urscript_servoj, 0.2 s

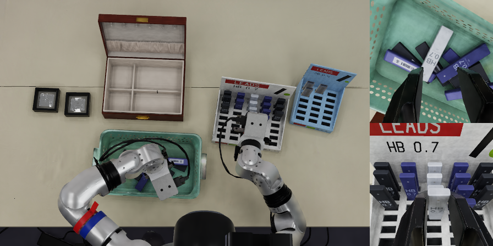R joints -40 -29 18 -14 68 46 -62, 387 -134 119, 89 -13 -43, -13 -99 1, 20. L joints -83 66 -78 -17 0 -8 -76, 236 105 84, -4 -9 -99, -43 90 -7, 34. Camera 1 35 1367, 28 1 -96, 3 -100 0
servoj([-0.6899, -0.5129, 0.3182, -0.2416, 1.1834, 0.7958, -1.0784]) # right
rq_move(192) # right
servoj([-1.4467, 1.1563, -1.3528, -0.2970, -0.0015, -0.1439, -1.3304]) # left
rq_move(146) # left

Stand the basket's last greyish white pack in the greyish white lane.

servoj([-0.6899, -0.5129, 0.3183, -0.2416, 1.1820, 0.7949, -1.0772]) # right
rq_move(235) # right
servoj([-1.4496, 1.0954, -1.4197, -0.3464, 0.1797, -0.2963, -1.3102]) # left
rq_move(148) # left
